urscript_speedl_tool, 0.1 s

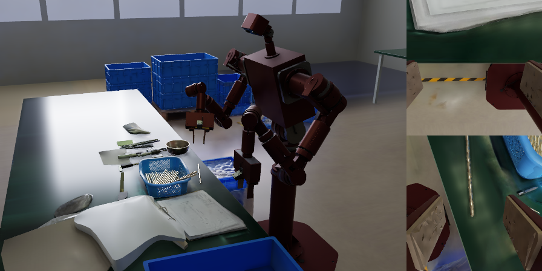R -22 726 1912, -5 81 -58, -100 -6 0, 44. L 160 735 1406, -2 100 2, -35 -3 94, 74. Camera 853, 0 34 94, 100 0 0

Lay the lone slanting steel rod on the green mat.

halt
